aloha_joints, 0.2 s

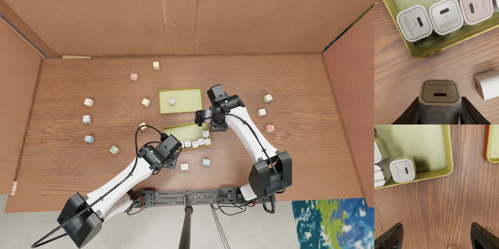R joints 20 100 80 -66 0 -69, 321 -138 122, 11 4 -99, 99 -2 11, 60. L joints -45 76 47 -53 0 -31, 166 80 82, 9 -11 -99, -26 -96 9, 29. Camera 65 1 932, 29 -1 -96, -4 -100 0
[-0.792, 1.322, 0.822, -0.925, 0.005, -0.547, 0.30, 0.346, 1.747, 1.392, -1.153, -0.009, -1.206, 0.61]

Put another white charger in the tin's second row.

[-0.751, 1.346, 0.902, -0.967, 0.025, -0.376, 0.20, 0.256, 1.841, 1.486, -1.177, -0.041, -1.178, 0.61]
